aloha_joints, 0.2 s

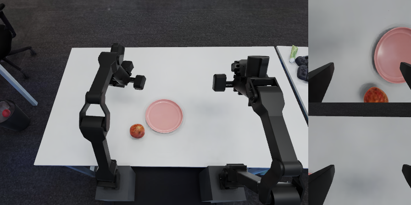R joints 1 70 74 -45 1 0, 351 -251 325, 75 -1 -66, 0 -100 1, 86. L joints -4 113 102 -69 14 11, 410 175 187, 15 -25 -95, -30 -93 20, 86. Camera -95 46 923, 49 2 -87, 0 -100 -2
[-0.074, 1.969, 1.784, -1.207, 0.242, 0.184, 1.00, 0.010, 1.220, 1.283, -0.781, 0.014, -0.004, 1.00]

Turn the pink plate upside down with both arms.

[-0.096, 2.196, 1.945, -1.341, 0.309, 0.249, 1.00, 0.010, 1.220, 1.283, -0.781, 0.014, -0.004, 1.00]
